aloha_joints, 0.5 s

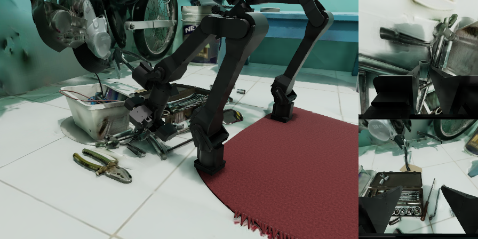R joints 1 71 74 -45 -1 1, 354 -217 289, 75 3 -66, 3 -100 -1, 86. L joints 4 70 27 -22 -5 -93, 248 261 32, 41 11 -90, 90 11 42, 16. Camera -348 712 409, 64 -66 -40, -72 -70 0
[0.065, 1.214, 0.468, -0.391, -0.085, -1.619, 0.18, 0.025, 1.232, 1.291, -0.777, -0.012, 0.012, 1.00]

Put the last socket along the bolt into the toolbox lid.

[0.015, 1.108, 0.497, -0.520, -0.109, -1.566, 0.00, 0.025, 1.232, 1.291, -0.777, -0.012, 0.012, 1.00]
